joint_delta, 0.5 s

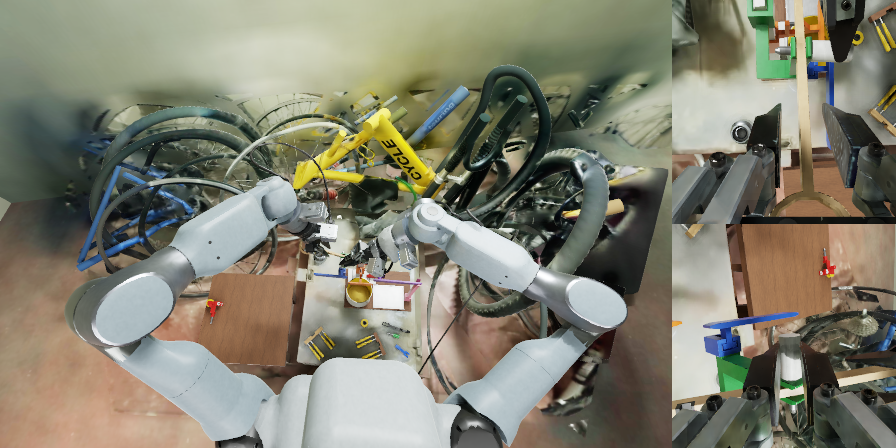R joints -134 -45 104 103 16 40 -44, 397 37 301, -14 71 -69, 4 70 71, 14. L joints 91 64 -55 -100 -85 13 57, 427 84 324, -3 -37 -93, -100 5 1, 27. Camera 79 34 1187, 46 3 -89, 5 -100 -1

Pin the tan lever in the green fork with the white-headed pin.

R499503501499500496500511 L500500500500500500500501
